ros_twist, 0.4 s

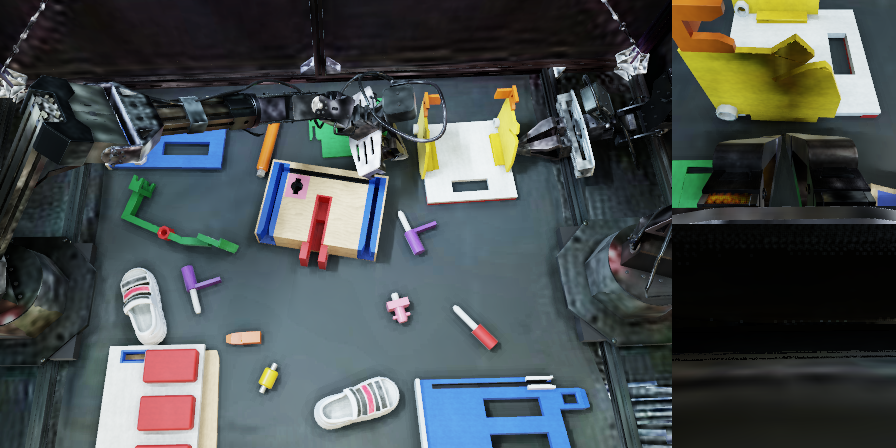R 250 -352 25, -3 96 -27, -100 -3 1, 0. L 243 -136 29, 2 -72 -70, -100 -3 0, 0. Camera -231 -17 837, 39 0 -92, -3 -100 -1

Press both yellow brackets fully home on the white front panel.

right_twist: {linear: {x: 0.002, y: -0.001, z: 0.000}, angular: {x: 0.00, y: -0.01, z: 0.00}}
right_gripper: {position: 0.000}
left_twist: {linear: {x: 0.001, y: -0.013, z: -0.009}, angular: {x: 0.01, y: 0.00, z: -0.03}}
left_gripper: {position: 0.000}
